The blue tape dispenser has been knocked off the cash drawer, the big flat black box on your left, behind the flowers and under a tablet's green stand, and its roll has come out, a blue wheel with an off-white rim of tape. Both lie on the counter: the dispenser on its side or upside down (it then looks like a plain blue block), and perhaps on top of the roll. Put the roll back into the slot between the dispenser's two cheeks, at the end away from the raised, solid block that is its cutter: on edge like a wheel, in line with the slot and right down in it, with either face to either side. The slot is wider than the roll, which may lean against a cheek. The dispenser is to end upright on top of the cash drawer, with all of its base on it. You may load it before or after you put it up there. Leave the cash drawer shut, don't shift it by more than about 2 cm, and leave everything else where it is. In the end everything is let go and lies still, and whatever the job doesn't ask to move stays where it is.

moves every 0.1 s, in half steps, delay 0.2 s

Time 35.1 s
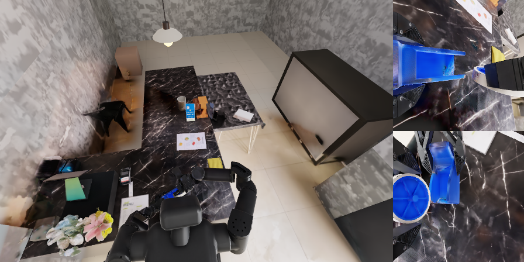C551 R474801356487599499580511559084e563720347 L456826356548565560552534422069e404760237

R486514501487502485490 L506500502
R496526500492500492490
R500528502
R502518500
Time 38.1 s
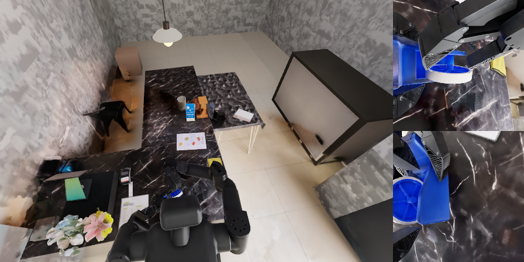C551 R466820360495599491581509558095e540725348 L457826357548565560552534422069e405761238

R504482500
R506464500
R510436505
R516418505
R533412514
R549414521
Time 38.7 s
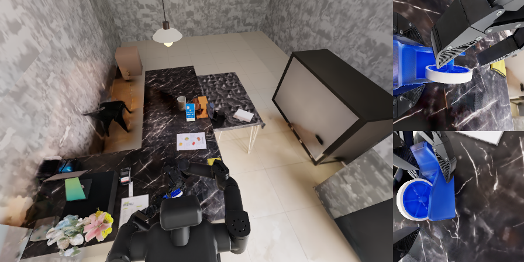C551 R468809359496599490581509558095e545721349 L457826357548565560552534422069e405761238

R551430525 L494498502
R541444520 L490496503500496498490
R525466511 L467492508500488496490
R514482507 L449488509500480494490
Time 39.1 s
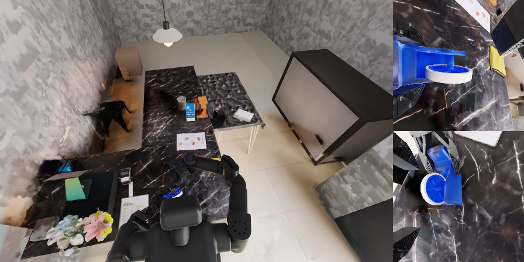C551 R477795363496599490581509558095e554715351 L456826357547564560553534422069e405760237

R506492500 L421482515500470492490
R502496500e502480504 L405476519501462490490
Re498478504 L382472525503454490490
R502498504 L372468527503450486490
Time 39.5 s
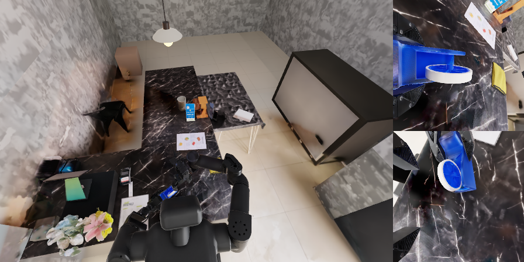C551 R479793363495599490581510558095e556712351 L442822361538561569569531435069e409760234

L366468528503448486490
L366466528503448486490
L368462530503450486490
L368456534505450486490e516520527
